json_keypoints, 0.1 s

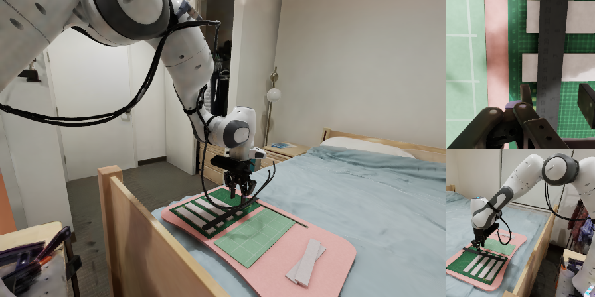R 664 47 82, 2 -1 -100, -13 99 -1, 45. Camera 156 -421 458, 64 72 -26, 76 -65 7
{"arm": {"points": [661.5, 47.9, 202.0, 668.8, 14.8, 82.4, 660.0, 79.5, 81.7]}}

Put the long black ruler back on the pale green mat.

{"arm": {"points": [652.1, 49.7, 210.8, 657.0, 17.0, 90.9, 648.3, 81.9, 90.7]}}
